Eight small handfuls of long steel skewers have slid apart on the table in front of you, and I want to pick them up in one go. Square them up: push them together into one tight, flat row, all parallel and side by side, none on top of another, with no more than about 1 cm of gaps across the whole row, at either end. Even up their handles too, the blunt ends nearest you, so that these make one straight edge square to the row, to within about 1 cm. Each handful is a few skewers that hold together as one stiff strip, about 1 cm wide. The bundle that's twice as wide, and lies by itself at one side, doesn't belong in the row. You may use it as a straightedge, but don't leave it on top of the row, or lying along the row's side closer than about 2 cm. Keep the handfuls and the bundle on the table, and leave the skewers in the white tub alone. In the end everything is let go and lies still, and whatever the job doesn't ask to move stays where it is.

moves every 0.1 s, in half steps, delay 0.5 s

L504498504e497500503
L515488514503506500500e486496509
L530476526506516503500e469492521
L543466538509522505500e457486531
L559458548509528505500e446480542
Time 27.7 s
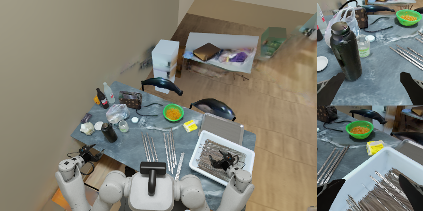C556 R593772343473558576595502532082e571774238 L395771354537559572589499455083e402772246

L575454549509532505500e438472551
L586450549510536507500e434462558
L597450543509540508500e431452567
L607452535504540510500e431440575
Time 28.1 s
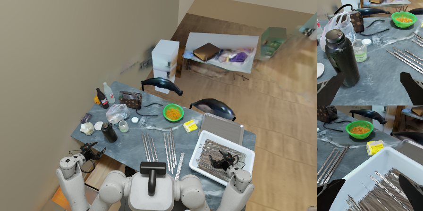C556 R593772343473558576595502532082e571774238 L402766360544557570583503445083e395769251

L612458524503540511500e436430579
L615466513500542514500e443418584
L613478503496540516500e451408586
L605488494495536517500e463400583
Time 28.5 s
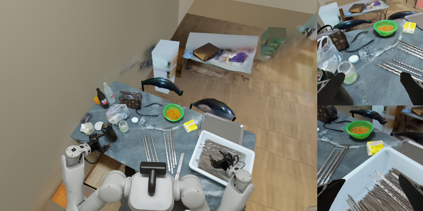C556 R593772343473558576595502532082e571774238 L421756369559555559566510425083e383760263

L596498486491532519500e475392578
L584510481488528522500e486388575
L570520478486524523500e499388568
L557528477486518523500e510390559
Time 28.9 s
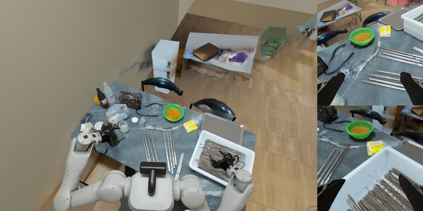C556 R593772343473558576595502532082e571774238 L442750371568559543544513411083e373746277

L543536478485512524500e518394550
L526526484489508526500e525398540
L519528485489506523500e531408535
L511530488491502521500e533420526
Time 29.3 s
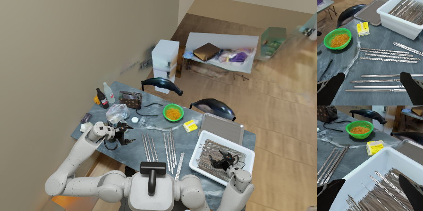C556 R593772343473558576595502532082e571774238 L460750367566571524524510403083e369725292

L503526491493500519500e532432519
L500520494493500516500e529446513
L497516497496498513500e521462509
L497510500499498507500e513478504
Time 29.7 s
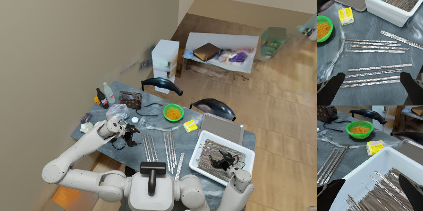C556 R593772343473558576595502532082e571774238 L468757363556582511516503401083e373706301

L499504499e506490500
hold
hold
hold
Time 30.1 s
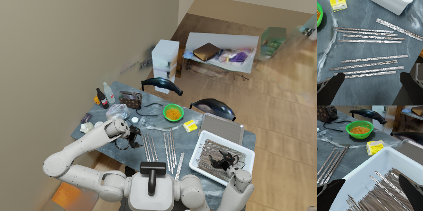C556 R593772343473558576595502532082e571774238 L468762362546589508517500401083e378694304

hold
L500506503e504496504
L496524513499496504500e509492517
L492552526496492510500e519488535
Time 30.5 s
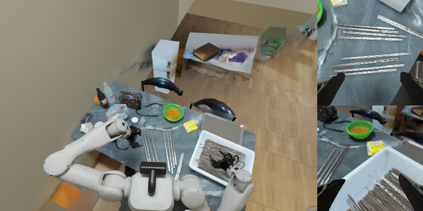C556 R593772343473558576595502532082e571774238 L468762362545589508517500401083e380692305

L491578533493492513500e531486554
L488602533492492517500e540490571
L487622529491490521500e547498584
L489638520491492521500e555510593
L493648507491496521500e562524597
L496654493489498523500e565540597
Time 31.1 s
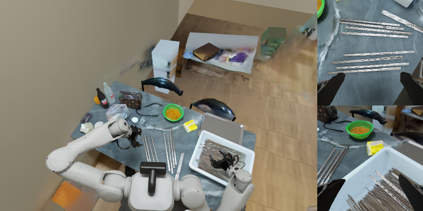C556 R593772343473558576595502532082e571774238 L467771367540591509521500402083e384691311

L499652480491500521500e566554590
L506642470492502517500e563562579
L509626462493504516500e557564565
L510604460495506511500e549560550
